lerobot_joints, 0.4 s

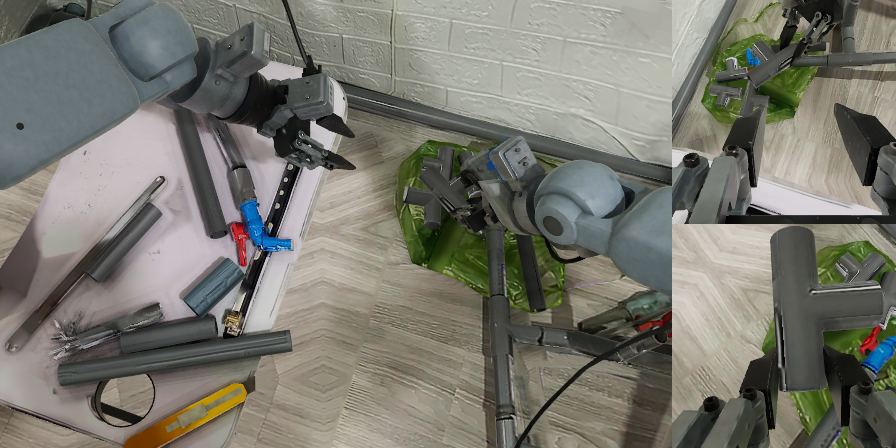R joints -4 37 -63 89 80 -33 10, 535 -208 201, 40 24 -88, 52 -85 1, 29. L joints 142 65 -79 -70 -75 -1 48, 547 -32 398, -6 -69 -72, -100 9 0, 45. Camera 105 31 1196, 39 -4 -92, -11 -99 0
{"right_j1.pos": -3.5, "right_j2.pos": 37.2, "right_j3.pos": -62.8, "right_j4.pos": 89.1, "right_j5.pos": 80.2, "right_j6.pos": -32.6, "right_j7.pos": 10.2, "right_grip.pos": 28, "left_j1.pos": 141.6, "left_j2.pos": 65.0, "left_j3.pos": -79.1, "left_j4.pos": -70.2, "left_j5.pos": -74.8, "left_j6.pos": -1.3, "left_j7.pos": 48.3, "left_grip.pos": 45}

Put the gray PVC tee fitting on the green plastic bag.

{"right_j1.pos": -11.7, "right_j2.pos": 42.2, "right_j3.pos": -58.8, "right_j4.pos": 87.5, "right_j5.pos": 93.8, "right_j6.pos": -25.0, "right_j7.pos": 30.5, "right_grip.pos": 0, "left_j1.pos": 141.6, "left_j2.pos": 65.0, "left_j3.pos": -79.1, "left_j4.pos": -70.2, "left_j5.pos": -74.8, "left_j6.pos": -1.3, "left_j7.pos": 48.3, "left_grip.pos": 46}
